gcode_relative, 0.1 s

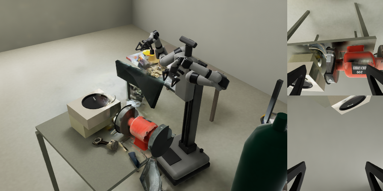R 334 -267 449, 93 7 -36, 7 93 35, 90. L 341 161 351, 32 -6 -95, -5 100 -9, 89. Base. Camera 1325 1408 1316, -43 -70 -56, -85 53 0

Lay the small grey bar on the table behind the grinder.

T1 G91 G1 X0.0 Y0.0 Z0.0 A0.0 B0.0 C0.0 S89.2
M100 (base) 4.8 -0.8 0.0
